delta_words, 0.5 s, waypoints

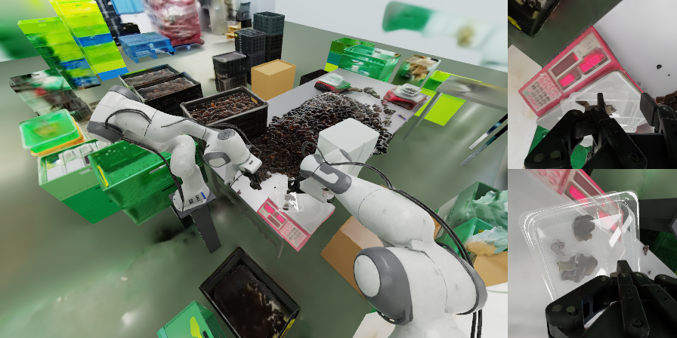R 177 788 560, -52 85 10, -83 -53 20, 0. L 24 752 579, 38 92 1, -3 0 100, 47. Camera 994, 0 74 67, 100 0 0

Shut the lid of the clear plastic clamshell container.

R left 7 down 23 away 6 tipaway 1 tipright 2 open 1 L left 5 up 1 tipaway 0 close 1
